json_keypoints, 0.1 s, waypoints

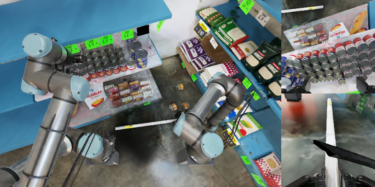R 351 -253 24, -10 76 -65, 99 14 0, 28. L 367 375 932, 47 1 -88, -3 100 0, 88. Camera -148 40 1589, 45 1 -89, 0 -100 -2
{"right": {"points": [362.9, -344.3, 101.2, 327.0, -256.7, 23.6, 374.2, -250.2, 23.9]}, "left": {"points": [309.6, 373.1, 1037.6, 365.1, 428.4, 932.0, 367.9, 320.9, 932.0]}}

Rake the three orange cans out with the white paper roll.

{"right": {"points": [363.1, -343.9, 100.9, 306.9, -259.3, 23.6, 393.0, -246.7, 23.7]}}
